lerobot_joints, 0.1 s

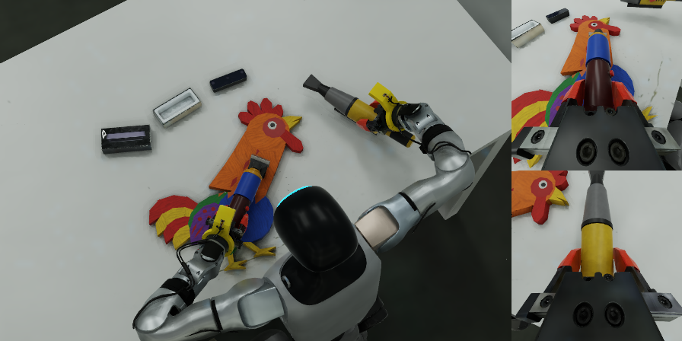R joints -8 -96 31 10 80 12 32, 277 -330 60, 62 26 -74, 37 -93 -1, 48. L joints -43 83 -68 -43 -67 11 11, 231 45 60, 51 -70 -51, -81 -59 0, 40. Camera -291 317 1672, 33 -21 -92, -53 -85 0
{"right_j1.pos": -8.3, "right_j2.pos": -95.7, "right_j3.pos": 30.8, "right_j4.pos": 9.5, "right_j5.pos": 79.7, "right_j6.pos": 12.1, "right_j7.pos": 31.8, "right_grip.pos": 55, "left_j1.pos": -43.2, "left_j2.pos": 82.5, "left_j3.pos": -67.8, "left_j4.pos": -43.0, "left_j5.pos": -66.7, "left_j6.pos": 10.8, "left_j7.pos": 11.3, "left_grip.pos": 46}

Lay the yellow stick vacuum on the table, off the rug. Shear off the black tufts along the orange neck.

{"right_j1.pos": -6.8, "right_j2.pos": -92.9, "right_j3.pos": 31.0, "right_j4.pos": 9.9, "right_j5.pos": 80.8, "right_j6.pos": 9.9, "right_j7.pos": 28.3, "right_grip.pos": 4, "left_j1.pos": -36.3, "left_j2.pos": 81.7, "left_j3.pos": -70.0, "left_j4.pos": -41.3, "left_j5.pos": -58.0, "left_j6.pos": 0.0, "left_j7.pos": 10.6, "left_grip.pos": 0}
